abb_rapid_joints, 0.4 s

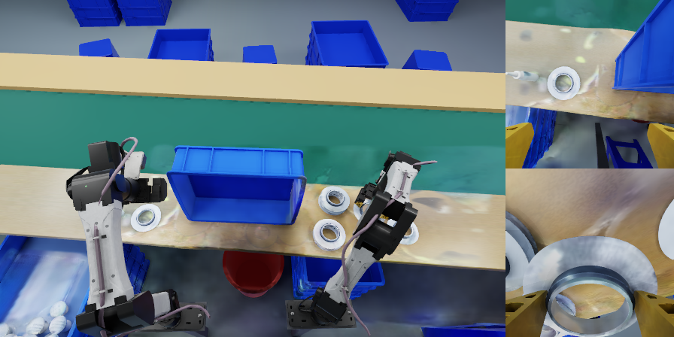R joints -34 120 102 -78 0 -1, 313 -442 84, -9 7 -99, -55 -84 -1, 68. L joints 13 77 98 -83 6 11, 278 281 304, 48 1 -88, 2 -100 0, 94. Camera -116 -24 974, 57 -1 -82, -2 -100 -1
T_ROB_R: MoveAbsJ [-34.3,120.2,101.9,-78.3,0.0,-0.8], vmax, fine, tool0;
T_ROB_R: g_MoveTo 67.8;
T_ROB_L: MoveAbsJ [13.4,77.0,97.8,-82.8,6.0,11.1], vmax, fine, tool0;
T_ROB_L: g_MoveTo 94.0;

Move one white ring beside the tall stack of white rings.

T_ROB_R: MoveAbsJ [-23.5,113.8,95.9,-74.8,0.2,0.2], vmax, fine, tool0;
T_ROB_R: g_MoveTo 65.6;
